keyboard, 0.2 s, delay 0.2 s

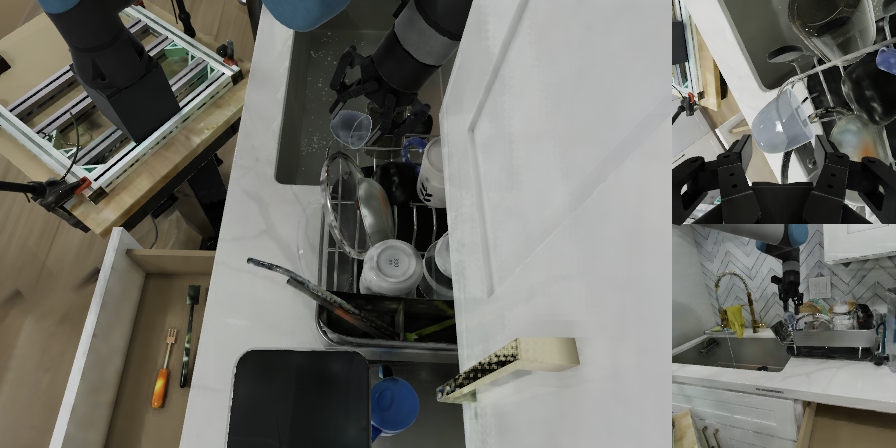R 26 503 423, -46 89 -4, 81 40 -43, 55. Camera 951, 0 89 46, 100 1 0

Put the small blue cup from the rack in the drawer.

> s1 x40
